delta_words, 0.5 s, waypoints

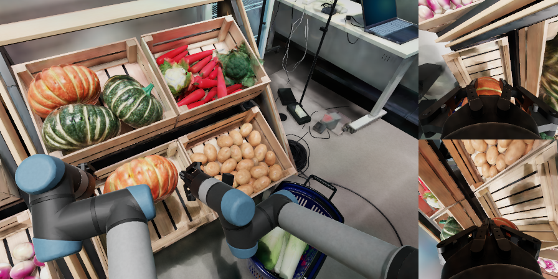R -81 684 488, -54 49 69, -17 73 -66, 1. L -328 648 404, -4 90 42, -22 -42 88, 55. Camera 1459, 0 73 69, 100 0 0

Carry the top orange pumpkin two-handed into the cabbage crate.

R left 4 down 28 near 13 tipnear 1 ccw 1 tipright 1 close 1 L right 4 down 33 near 7 tipnear 1 tipright 2 close 1
